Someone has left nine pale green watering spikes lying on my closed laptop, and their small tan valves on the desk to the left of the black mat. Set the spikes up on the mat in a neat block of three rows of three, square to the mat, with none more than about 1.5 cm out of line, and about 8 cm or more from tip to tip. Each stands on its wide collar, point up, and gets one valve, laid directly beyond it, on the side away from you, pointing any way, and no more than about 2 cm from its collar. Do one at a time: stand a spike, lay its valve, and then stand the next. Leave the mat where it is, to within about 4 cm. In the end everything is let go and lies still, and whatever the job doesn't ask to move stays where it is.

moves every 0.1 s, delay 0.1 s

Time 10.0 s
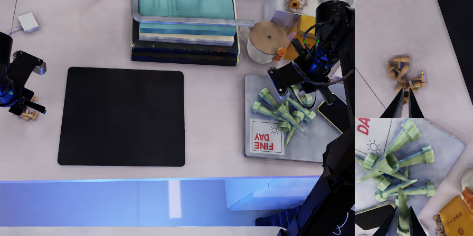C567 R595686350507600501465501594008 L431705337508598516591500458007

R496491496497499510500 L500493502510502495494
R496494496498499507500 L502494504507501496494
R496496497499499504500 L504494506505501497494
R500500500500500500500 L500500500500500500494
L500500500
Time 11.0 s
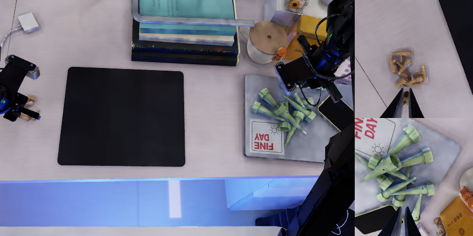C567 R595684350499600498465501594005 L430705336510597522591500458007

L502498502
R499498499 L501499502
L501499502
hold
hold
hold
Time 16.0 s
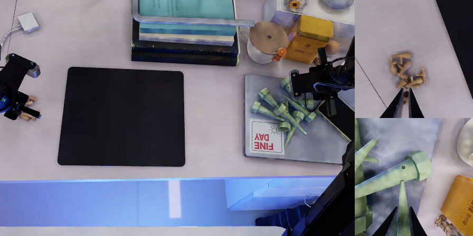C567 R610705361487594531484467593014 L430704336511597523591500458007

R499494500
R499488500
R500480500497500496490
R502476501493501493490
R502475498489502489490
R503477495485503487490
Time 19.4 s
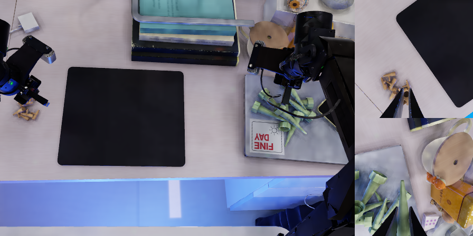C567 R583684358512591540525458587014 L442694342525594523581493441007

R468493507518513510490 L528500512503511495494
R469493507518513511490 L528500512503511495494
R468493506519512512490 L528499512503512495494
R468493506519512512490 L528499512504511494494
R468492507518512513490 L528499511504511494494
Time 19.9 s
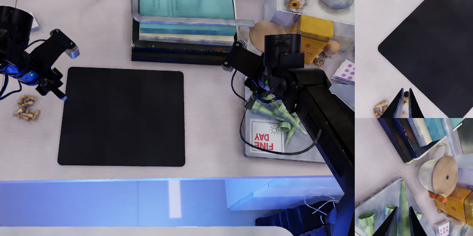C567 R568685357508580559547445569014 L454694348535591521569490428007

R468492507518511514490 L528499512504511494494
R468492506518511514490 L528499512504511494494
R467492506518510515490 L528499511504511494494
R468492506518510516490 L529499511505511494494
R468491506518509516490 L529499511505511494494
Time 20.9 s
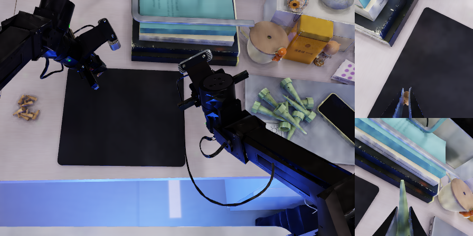C567 R538687357500548588584453526014 L479695361556581518542491409007

R468493504517505519490 L529498511506511493494
R468493503517505520490 L527498510506510493494
R469492502516504519490 L526497509506509494494
R481492502511503514490 L518497506504507496494
R485493502510502512490 L513497503504506496494
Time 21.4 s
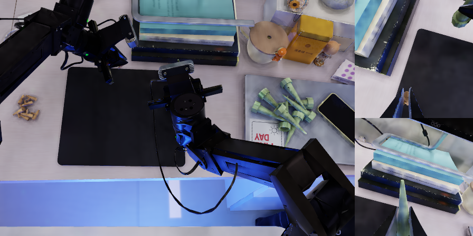C567 R523688357496528596595471513014 L491696366565575516528496404007

R485496502510501512490 L509498502503506496494
R483497500509500511490 L510498502503506496494
R486495501508501510490 L509497502503505496494
R492494501506501507490 L507497501503503497494
R495495501506501507490 L505497500502502498494
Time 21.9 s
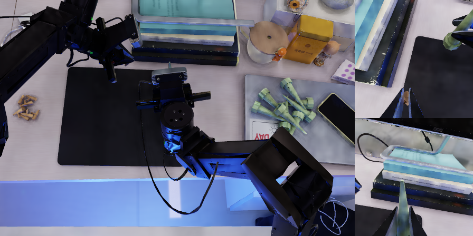C567 R517690357494518598598483509014 L494696368569571515522499402007

R496497501507500508490 L504498498
R495500500507500509490 L503498498
R494500500507500509490 L502498498
R494499500507500509490 L502498498
R496497500506500508490 L502498498
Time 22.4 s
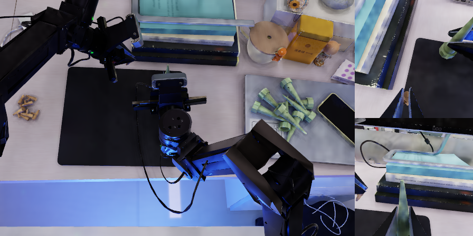C567 R515692358493511599599491508014 L494696368569571515521500402007

R497494500505500506490 L502498499
R498493500503500503490
R498494500502499502490
R498494500502499502490
R498494500
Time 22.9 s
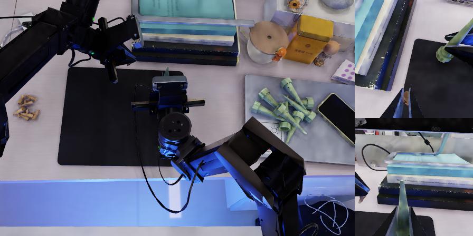C567 R515693358493508599600495508014 L495696368570570514520500402007

R499495500
R499496500
R499498500
hold
hold
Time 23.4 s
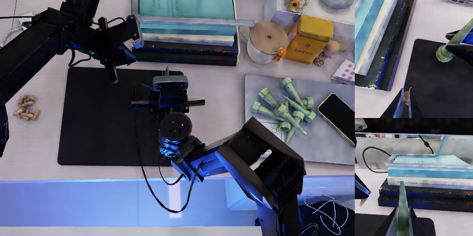C567 R514692358493506600600496508014 L495696368570570514520500402007

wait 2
R499504501500498500490
R498508503500497500490
R497516504500495500490
R496520504499495500490
R497518503500496500490
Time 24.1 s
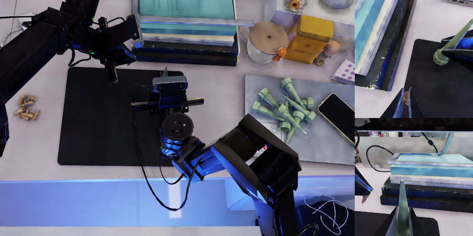C567 R513695359488506599599497512014 L495696368570570514520500402007

R498515502500497500490
R499511501
R500508501
R500505501500500500524
R501504500500500500524
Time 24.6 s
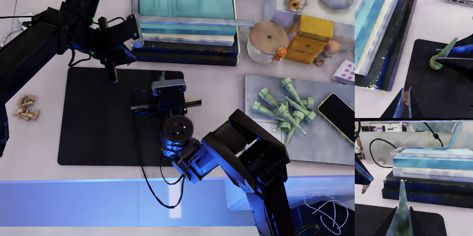C567 R512700359484506599599498516017 L495696368570570514520500402007

R501503500500500500517
R501504500
R501505500
R501505500
R501503500
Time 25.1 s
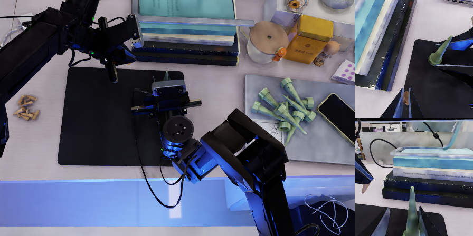C567 R512700359484505599599498516036 L495696368570570514520500402007

R501495498
R501488495
R502479492496500499500
R503475490493500498500
R505476491489500498500
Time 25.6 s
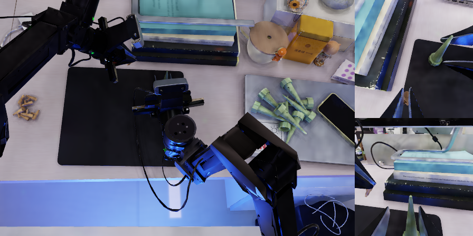C567 R513694357483508598599498517036 L495696368570570514520500402007

R506480492485500497500
R508482493484500496500
R509484494483500496500
R511484495483501496500
R512482495483501496500
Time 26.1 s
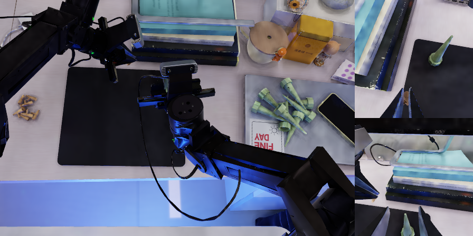C567 R516681355484528595599499517036 L495696368570570514520500402007

R509491496488500497500
R504501496494500498500
R501506497497500498500
hold
hold
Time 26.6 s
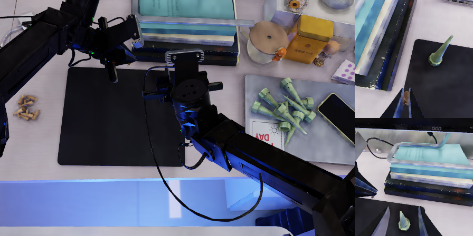C567 R519677354485539591599498517036 L495696368570570514520500402007

hold
hold
hold
hold
hold
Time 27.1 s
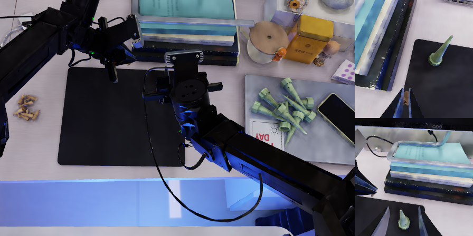C567 R519678353485540590599498517036 L495696368570570514520500402007

R511500501495502505500 L508504498500498497494
R521501501489504510500 L516508495501496494494
R529502501486505512500 L526512493502496493495
R530503500485505513500 L530513493502496492494
R530505499484505513500 L530514495502495492495
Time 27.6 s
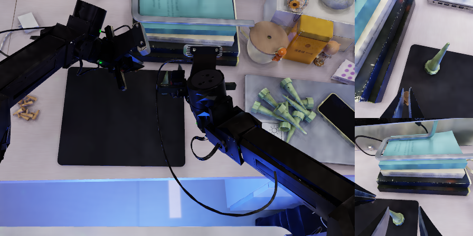C567 R527678354486550586599510510036 L502699365574565518523500403007

R530505499484506513500 L529514497502494493494
R529504498484506512500 L523514501502495496494
R529504498484507511500 L518517503501497499494
R529504498484507511500 L509517504
R530505498484508511500 L505514504
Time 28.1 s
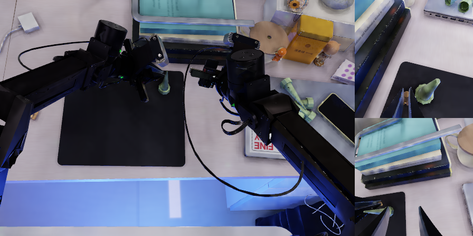C567 R543679355486566574595529493036 L513705363578559522527500404007

R530506497484508511500 L502508504500498501514
R530507497483509510500 L501506503500498501512
R529506497483509510500 L500506502500498501508
R529506497484509509500 L500506502
R529506496484509509500 L495501501
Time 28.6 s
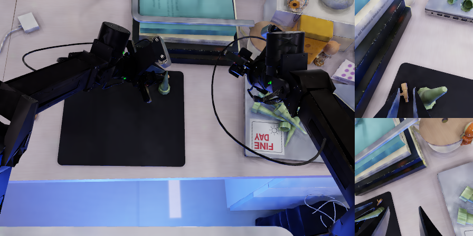C567 R559679356485580559587539469036 L515706363578558522528500404017

R529506496483510508500 L491497499
R528506496483511508500 L482489496
R528506495483511508500 L476481495
R529505495484511507500 L471483492499500504500
R529505495484512506500 L467489489498500506500
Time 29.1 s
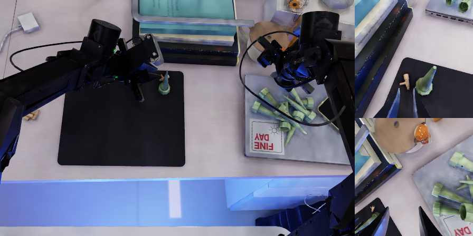C567 R574681357486590541575537444036 L508701362577560524529500404017

R529505495483512506500 L464496487497500508500
R528505495483512506500 L463499486497500508500
R528505494483513505500 L462500487496499508500
R528504494483513504500 L462500488497499508500
R527504493484513503500 L462500487497499508500
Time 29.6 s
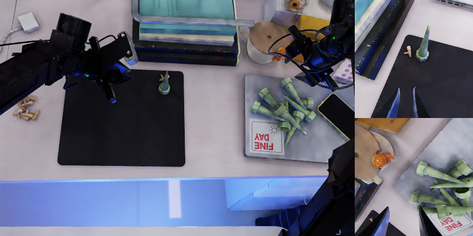C567 R590681358487597522558525423036 L491697357570568522531499405017

R525504492484513503500 L462501487497499508500
R514503492486531505500 L462502487497499509500
R503503492487550507500 L462503487497499509500
R498500495489561508496 L462505486497500509500
R498501496489564507500 L461506486496500508500
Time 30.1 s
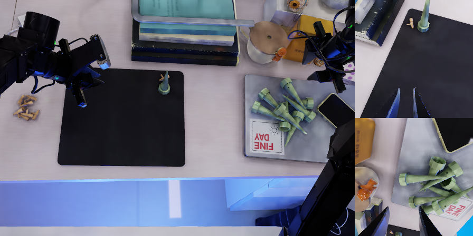C567 R598682357487599509513511401036 L474695352562576521533499405017

R498501496489564508500 L462507485496500508500
R498501496489565508500 L462507485496499508500
R498501496489565508500 L463508485497499508500
R498501496489565507500 L462509486497500508500
R498513495493542505500 L462510486496500509500
